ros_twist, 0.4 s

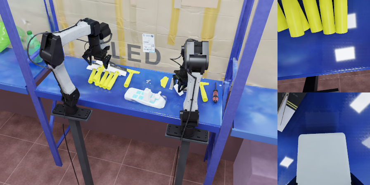R 269 -223 58, -17 24 -96, -79 -61 -1, 42. L 217 221 180, 8 0 -100, -15 -99 -1, 98. Camera -869 -285 979, 74 19 -65, 24 -97 0

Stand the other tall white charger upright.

right_twist: {linear: {x: 0.001, y: 0.018, z: -0.020}, angular: {x: 0.60, y: 0.35, z: -0.68}}
right_gripper: {position: 0.027}
left_twist: {linear: {x: 0.000, y: 0.000, z: 0.000}, angular: {x: 0.00, y: 0.00, z: 0.00}}
left_gripper: {position: 0.098}
